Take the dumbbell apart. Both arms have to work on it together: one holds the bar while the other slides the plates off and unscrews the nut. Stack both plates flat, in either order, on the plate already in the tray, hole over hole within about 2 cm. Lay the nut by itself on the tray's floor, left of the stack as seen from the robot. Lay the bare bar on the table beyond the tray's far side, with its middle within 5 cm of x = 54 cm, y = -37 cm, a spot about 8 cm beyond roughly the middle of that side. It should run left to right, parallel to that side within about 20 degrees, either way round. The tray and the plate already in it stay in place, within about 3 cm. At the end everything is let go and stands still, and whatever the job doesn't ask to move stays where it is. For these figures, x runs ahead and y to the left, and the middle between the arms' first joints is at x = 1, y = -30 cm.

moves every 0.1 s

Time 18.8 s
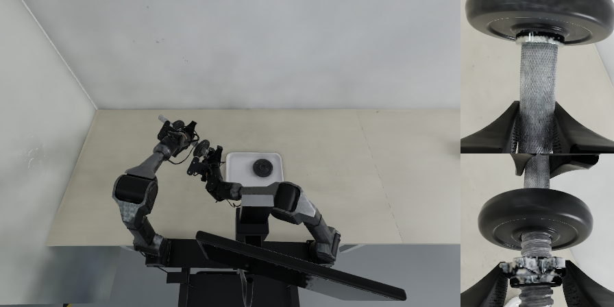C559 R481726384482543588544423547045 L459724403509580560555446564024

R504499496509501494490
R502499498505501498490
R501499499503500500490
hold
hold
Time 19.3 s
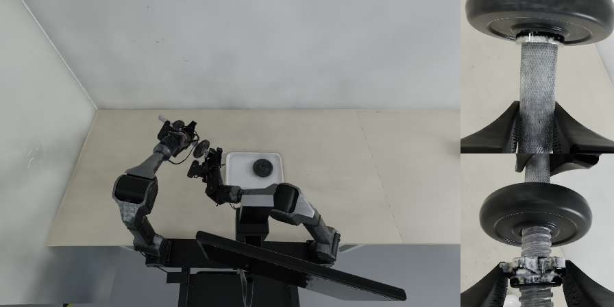C559 R481726384483540590541420543045 L459724403509580560555446564024

hold
hold
hold
hold
hold
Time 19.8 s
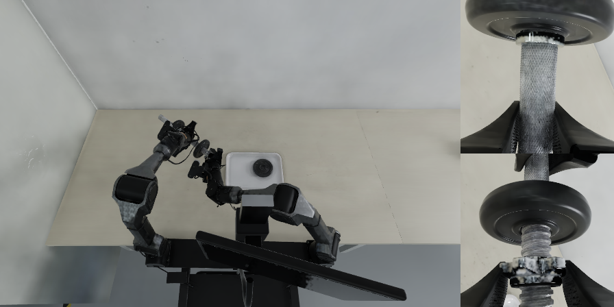C559 R482726384484539591541419542045 L459724403509580560555446564024

hold
R508499493
R516499486
R525500478
R530500474
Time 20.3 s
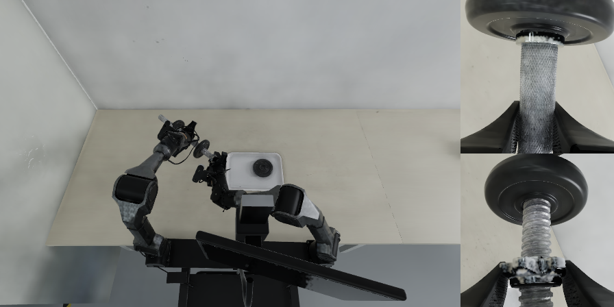C559 R488727379484539591540418542045 L459724403509580560555446563024

R531500473
R530499475
R525498483499500493490
R521496490498499485490
R520494498498498479490 L500501499501502500490
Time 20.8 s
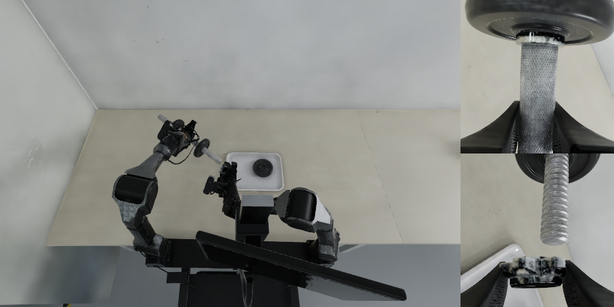C559 R497730369485542589533417545045 L459724403509579561553444564024

R522494502497498477490 L499503499501505500490
R522496504496498477490 L499504498502507499490
R522498506495498477490 L498506498502508498490
R522499508494498477490 L497507497502509497490
R520499510493498478490 L497507498502509497490
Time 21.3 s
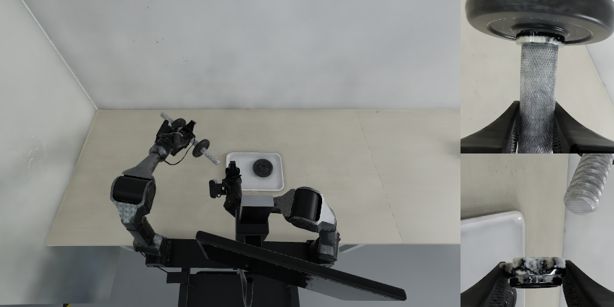C559 R506732368497552585496415552045 L460723404519575563556439556024

R517500511492497479490 L498506498503510496490
R516501512491497480490 L499505499504510495490
R515503513490496480490 L500505499504510494490
R514505513490495480490 L501507498503511493490
R513508514488494480490 L503509496501512492490
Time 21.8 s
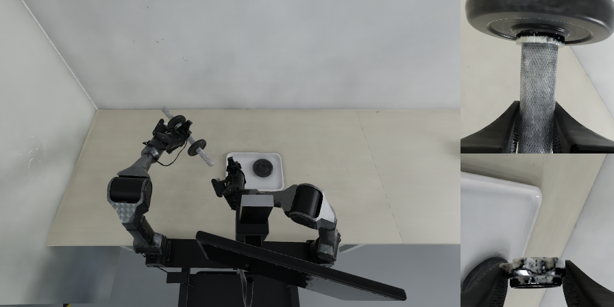C559 R512734371508562578467428561045 L457721407529567569560431541024

R512512514487494480490 L507512493500513491490
R511513514486493481490 L514513489498516488490
R510514514485492482490 L522513486497518486490
R509515514485491483490 L529511484497521483490
R509515514484490484490 L534508483498522482490
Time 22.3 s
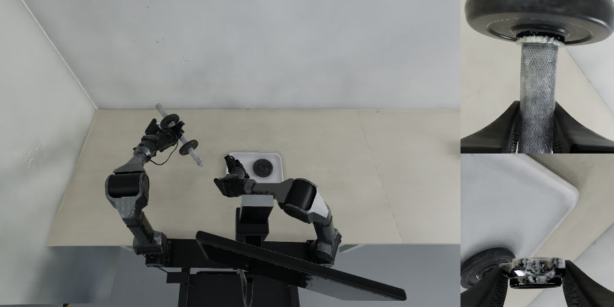C559 R515741375518573566443453567045 L449724409532564570563430534024

R508516513484488486490 L538504483499523481490
R507516513483487487490 L540500483499522480490
R505516513483486488490 L541496483499522479490
R503517512483486489490 L541492484500521478490
R503517510484485491490 L541489485500519478490
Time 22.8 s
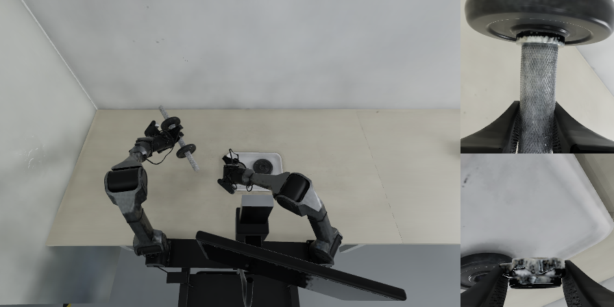C559 R517748378522582553425479563045 L448729409539563567565430528024

R503517509484484492490 L542486485500517479490
R503517507484483493490 L543485484499515479490
R501516507484482494490 L543485484499515479490
R500515506489488497490 L543486483499515478490
R499513506494494500490 L543486483499515480490
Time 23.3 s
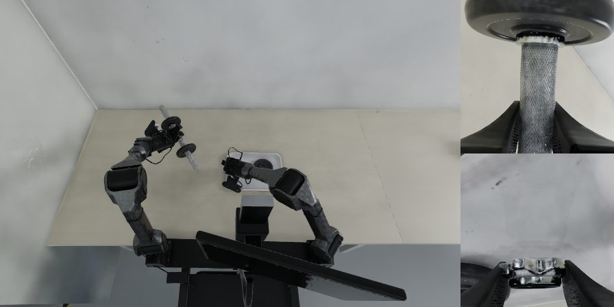C559 R519756379522590538411502546045 L448728409542562567564428527024

R499508506 L540487483499515482490
R499503507 L537488483499515484490
R499499507501501503527 L535490483499514486490
R499498507501501502527 L531490484499513488490
R500498507501501502519 L528491486499512490490
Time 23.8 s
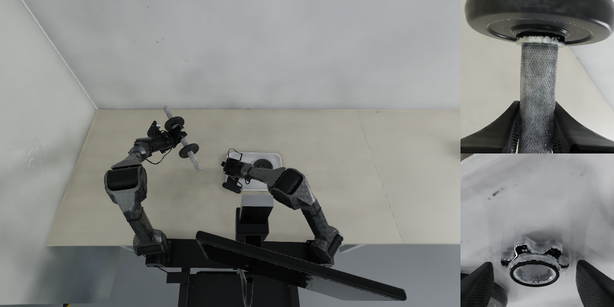C559 R519759379522590537410503544070 L452727408549558565559423525024

R500497507 L524491488500511491490
R500498506 L521492489500509492490
R500498505 L518494491500508493490
R500499503 L514495493500506495490
R498486500503496507506 L510496495500504496490
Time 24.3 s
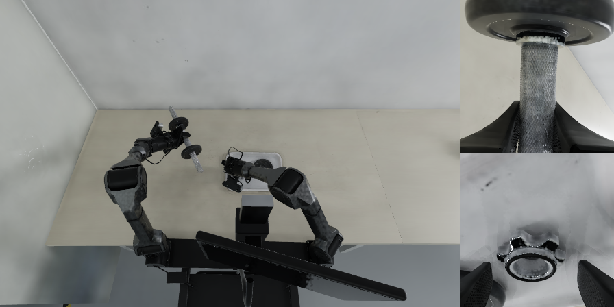C559 R519758380520590538411501545072 L457726406557555561555419521024

R494473496506492512506 L506498496500503497490
R490464495509489517508 L504499498
R487460496511488518506 L502500499
R485462496510488519508
R484464495510489519506
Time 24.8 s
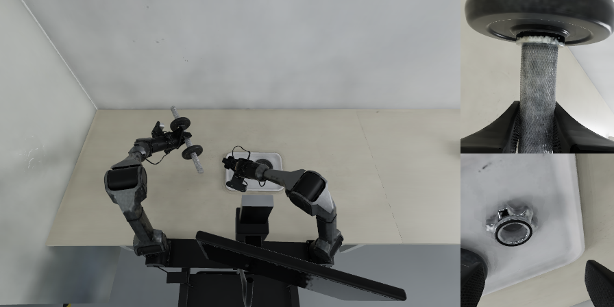C559 R514745379493587549408476530085 L458725405559554560555419520024

R482465495509489519508
R480466496509489519506
R478467497509488519508
R476468497508488519506
R474469497507488520506
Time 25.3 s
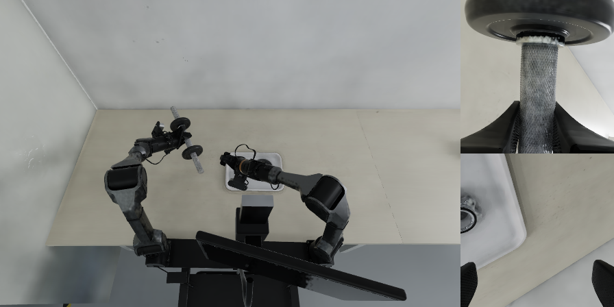C559 R506734378466576555414452514096 L458725405559554560554418520024

R472470497507487520500
R471472498506487520500
R469474499506486519500
R468477500504486519500
R466481499501484519500
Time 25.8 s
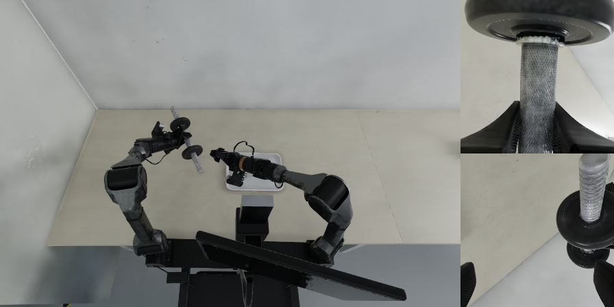C559 R493723379436556552431428492098 L458725405559554560554418520024

R475490498500489513500
R477494500500490512500
R478496501500490511500
R478496503500490511500
R485497501500493508500
